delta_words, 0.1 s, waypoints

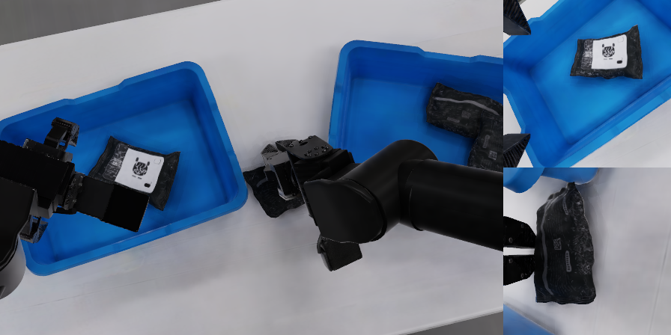R 39 1048 364, -22 85 48, -91 -1 -41, 7. L -262 938 284, -13 96 26, -32 21 -93, 104. Camera 1067, 0 95 31, 100 0 0

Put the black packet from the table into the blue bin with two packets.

R right 16 up 10 near 59 tipnear 7 cw 4 tipright 3 close 1 L right 1 tipaway 0
